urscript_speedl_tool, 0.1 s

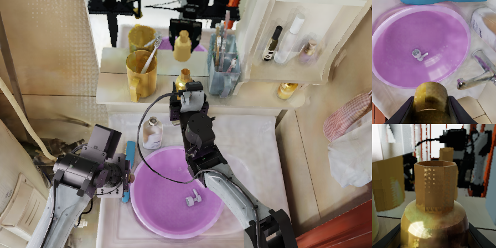R 56 731 549, -17 -6 98, 99 -3 17, 51. L -86 813 306, 32 90 29, -1 -30 95, 29. Camera 1058, 7 86 50, 100 -9 0

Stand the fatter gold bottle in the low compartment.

speedl(in_tool([-0.020, -0.042, -0.190, 0.16, 0.02, -0.01]), a=5) # right
rq_move(153) # right
speedl(in_tool([0.000, 0.000, 0.000, 0.00, 0.00, 0.00]), a=5) # left
rq_move(210) # left
